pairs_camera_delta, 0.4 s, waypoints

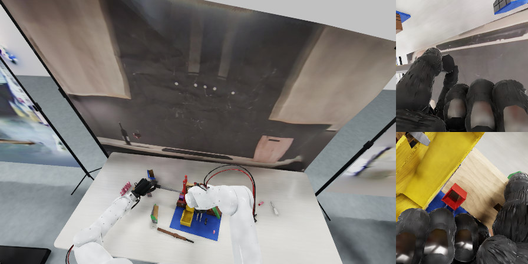R 34 420 1190, 31 -31 90, 12 -93 -36, 46, tips -13 -111 187, -15 -174 186, -4 -125 121, 9 -127 110, 20 -126 101. L -280 358 1244, 77 29 57, 22 -96 18, 17, tips 6 125 183, 0 162 182, 1 125 124, 13 124 111, 23 124 101. Camera 1274, 1 -71 -71

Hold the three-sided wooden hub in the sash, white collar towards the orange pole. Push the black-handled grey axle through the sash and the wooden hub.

R: position x=+0 y=-1 z=+0 rotation rx=+0.0 ry=-0.1 rz=+0.0 grip=-46 thumb thumb_x=+0 thumb_y=-1 thumb_z=+0 index index_x=+0 index_y=+0 index_z=+0 little little_x=+0 little_y=+0 little_z=+0 | L: position x=+11 y=+3 z=-2 rotation rx=-0.1 ry=+0.1 rz=+0.0 grip=-17 thumb thumb_x=+0 thumb_y=+0 thumb_z=+0 index index_x=+0 index_y=+0 index_z=+0 little little_x=+0 little_y=+0 little_z=+0
